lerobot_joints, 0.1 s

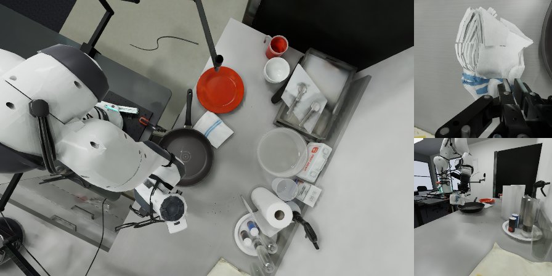R joints 36 28 -48 -145 5 164 -12, 435 -180 201, -4 -30 -95, 2 95 -30, 12. Camera 454 127 1080, -2 3 -100, 89 46 0
{"j1.pos": 36.0, "j2.pos": 27.7, "j3.pos": -48.1, "j4.pos": -144.6, "j5.pos": 5.2, "j6.pos": 164.3, "j7.pos": -12.4, "grip.pos": 13}

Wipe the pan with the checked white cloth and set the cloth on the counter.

{"j1.pos": 42.7, "j2.pos": 26.1, "j3.pos": -50.9, "j4.pos": -148.1, "j5.pos": 4.4, "j6.pos": 166.4, "j7.pos": -8.3, "grip.pos": 0}
